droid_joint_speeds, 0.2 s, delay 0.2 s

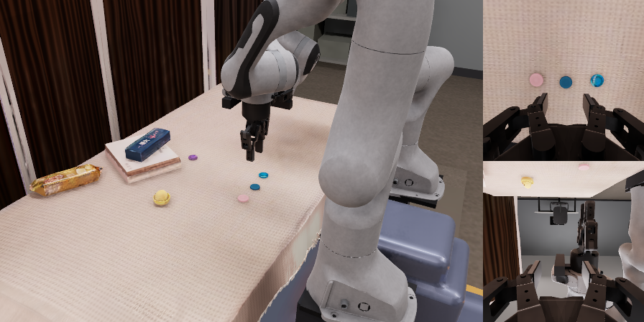R joints -31 20 4 -137 64 81 -23, 400 -182 206, -1 100 0, -100 -1 0, 52. L joints 0 -3 -40 -150 -3 147 -82, 338 -18 122, 0 1 -100, 1 -100 -1, 48. Camera -123 952 715, 40 -77 -50, -89 -46 1

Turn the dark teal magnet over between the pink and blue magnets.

[0.00, 0.00, 0.00, 0.00, 0.00, 0.00, 0.00, 0.38, 0.00, 0.00, 0.00, 0.00, 0.00, 0.00, 0.00, 0.44]
